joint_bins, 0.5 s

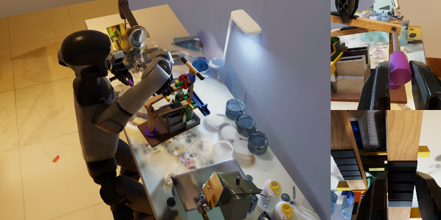R joints -142 -31 113 3 22 -29 54, 246 33 173, 18 6 -98, -20 98 2, 22. L joints 36 70 8 -13 -71 -32 -78, 136 150 150, 20 -98 4, -98 -20 1, 16. Camera -43 -771 1028, 22 63 -75, 94 -33 0

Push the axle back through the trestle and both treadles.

128 128 128 126 128 129 127 0 124 128 123 123 134 128 137 0
